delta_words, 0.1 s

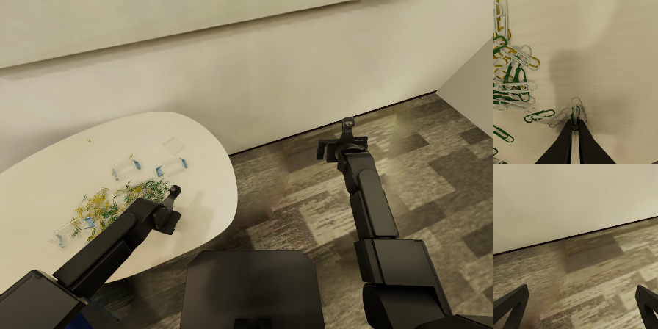R 306 522 382, 10 56 82, 99 -16 -1, 99. L -252 646 133, 1 100 2, 95 0 -32, 6. Base. Camera 659, 0 87 49, 100 0 0

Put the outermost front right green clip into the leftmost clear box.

L left 7 near 11 tipaway 0 close 2 B500500500
